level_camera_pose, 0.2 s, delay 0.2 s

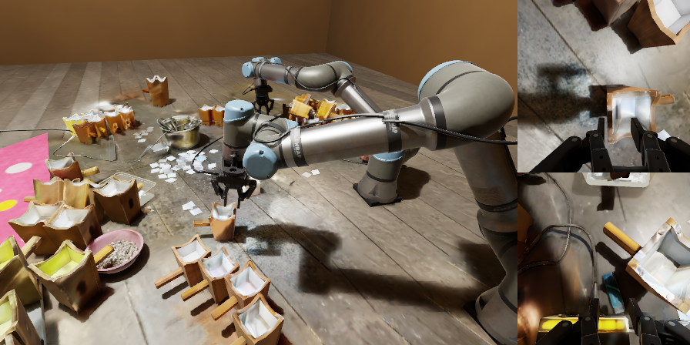R 33 579 1556, 11 95 -29, -97 4 -25, 41. L -83 539 682, -12 99 0, -99 -12 4, 38. Camera 681, 0 53 85, 100 0 0
R508645639511595471403504475041 L479635420488599500401488504038

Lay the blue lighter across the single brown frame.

R508656638515591462404505474041 L480646421488599500401488504038
